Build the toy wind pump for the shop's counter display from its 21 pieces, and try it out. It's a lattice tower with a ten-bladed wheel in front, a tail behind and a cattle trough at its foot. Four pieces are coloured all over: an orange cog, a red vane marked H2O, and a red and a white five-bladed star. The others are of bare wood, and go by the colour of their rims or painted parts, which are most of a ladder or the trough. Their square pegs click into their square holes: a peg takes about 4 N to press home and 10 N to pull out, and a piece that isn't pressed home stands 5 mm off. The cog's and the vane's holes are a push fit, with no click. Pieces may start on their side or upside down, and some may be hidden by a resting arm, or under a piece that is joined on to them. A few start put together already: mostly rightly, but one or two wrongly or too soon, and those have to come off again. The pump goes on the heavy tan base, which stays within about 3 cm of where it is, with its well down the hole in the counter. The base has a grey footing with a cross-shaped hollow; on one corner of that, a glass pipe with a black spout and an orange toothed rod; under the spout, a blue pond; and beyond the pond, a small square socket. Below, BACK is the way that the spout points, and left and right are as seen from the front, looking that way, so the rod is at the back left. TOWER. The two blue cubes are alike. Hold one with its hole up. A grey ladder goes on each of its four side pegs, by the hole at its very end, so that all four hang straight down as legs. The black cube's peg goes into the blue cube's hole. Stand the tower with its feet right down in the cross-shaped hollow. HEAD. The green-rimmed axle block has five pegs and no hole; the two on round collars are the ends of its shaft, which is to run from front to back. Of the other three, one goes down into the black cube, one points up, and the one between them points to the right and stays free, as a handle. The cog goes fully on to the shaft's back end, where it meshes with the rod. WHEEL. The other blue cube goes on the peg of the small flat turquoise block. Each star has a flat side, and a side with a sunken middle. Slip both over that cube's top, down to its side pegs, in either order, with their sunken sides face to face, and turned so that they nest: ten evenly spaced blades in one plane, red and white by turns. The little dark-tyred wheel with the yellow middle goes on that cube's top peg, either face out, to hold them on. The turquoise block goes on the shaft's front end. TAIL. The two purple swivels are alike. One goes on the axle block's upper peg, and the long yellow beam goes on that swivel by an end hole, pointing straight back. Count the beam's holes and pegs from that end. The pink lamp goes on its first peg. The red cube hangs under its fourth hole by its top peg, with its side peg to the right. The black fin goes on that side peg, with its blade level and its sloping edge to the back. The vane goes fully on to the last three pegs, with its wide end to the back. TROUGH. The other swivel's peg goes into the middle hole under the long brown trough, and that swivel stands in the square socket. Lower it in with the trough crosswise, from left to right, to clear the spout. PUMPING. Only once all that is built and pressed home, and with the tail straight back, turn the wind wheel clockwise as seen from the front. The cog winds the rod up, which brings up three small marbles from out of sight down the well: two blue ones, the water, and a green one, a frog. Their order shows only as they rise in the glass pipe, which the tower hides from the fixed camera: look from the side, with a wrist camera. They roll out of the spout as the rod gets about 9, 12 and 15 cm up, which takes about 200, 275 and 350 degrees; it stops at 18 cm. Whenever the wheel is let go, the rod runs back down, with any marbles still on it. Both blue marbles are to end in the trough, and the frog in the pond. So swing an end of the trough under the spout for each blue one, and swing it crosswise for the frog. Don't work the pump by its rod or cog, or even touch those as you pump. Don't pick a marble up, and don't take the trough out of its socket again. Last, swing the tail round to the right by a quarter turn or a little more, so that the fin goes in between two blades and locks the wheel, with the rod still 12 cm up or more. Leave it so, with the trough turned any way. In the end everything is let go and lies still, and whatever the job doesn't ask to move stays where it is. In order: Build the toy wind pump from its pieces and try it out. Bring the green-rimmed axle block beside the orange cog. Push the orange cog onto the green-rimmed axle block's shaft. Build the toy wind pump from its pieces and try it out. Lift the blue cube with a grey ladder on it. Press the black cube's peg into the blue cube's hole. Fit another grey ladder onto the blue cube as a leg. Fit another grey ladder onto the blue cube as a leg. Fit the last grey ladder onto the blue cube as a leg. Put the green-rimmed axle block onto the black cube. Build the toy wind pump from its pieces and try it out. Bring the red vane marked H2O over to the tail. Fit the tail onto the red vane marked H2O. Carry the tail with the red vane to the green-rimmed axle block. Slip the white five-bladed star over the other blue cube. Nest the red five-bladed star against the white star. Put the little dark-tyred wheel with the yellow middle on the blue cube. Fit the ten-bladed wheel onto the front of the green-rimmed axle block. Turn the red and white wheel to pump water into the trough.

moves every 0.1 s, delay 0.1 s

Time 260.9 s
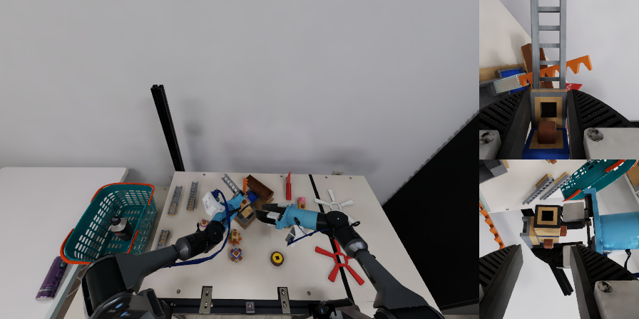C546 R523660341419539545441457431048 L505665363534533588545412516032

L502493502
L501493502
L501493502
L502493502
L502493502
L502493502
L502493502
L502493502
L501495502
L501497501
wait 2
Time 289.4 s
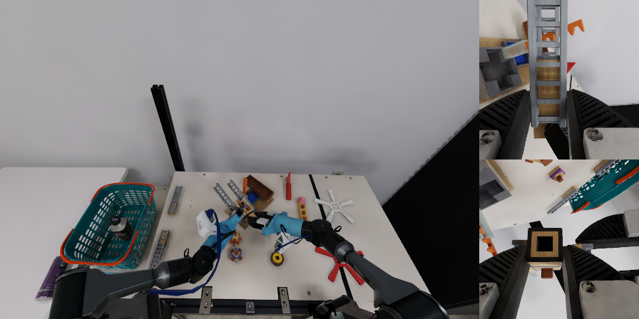C546 R516671340424544547436457436031 L504662342540531586541410513031

L499503499
L499503499
L499503499
L500503498
L500503498
L500503498
L500503499
L499503499
L499503499
L500503498
L500503498
L500503498
L500503498
L500503498
L499503499
L499503499
L499503499
L500504498499500501490
L500504497
L500504497
L500504497
L500504498
L500504498
L500504498
L500504498
L500504498
L500504498
L500503498
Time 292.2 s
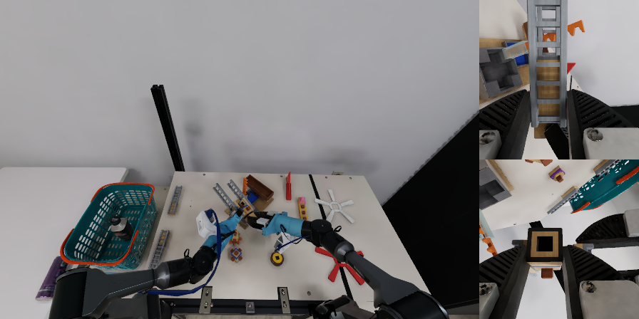C546 R516671340424544547436457436031 L504663342540531586541410514031

L500503498
L500503499
hold
hold
hold
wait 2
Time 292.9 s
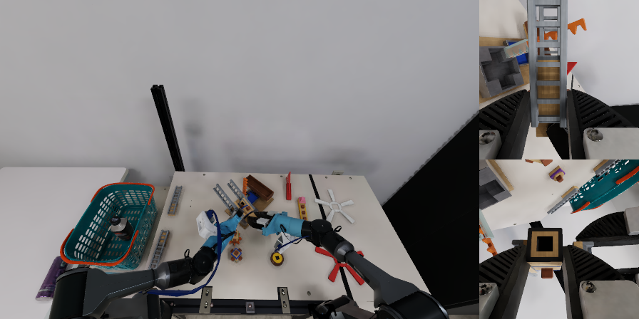C546 R516671340424544547436457436031 L504663342540532586542410514031

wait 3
L501500500
L502501501
L502501502
L502500502
L502500502
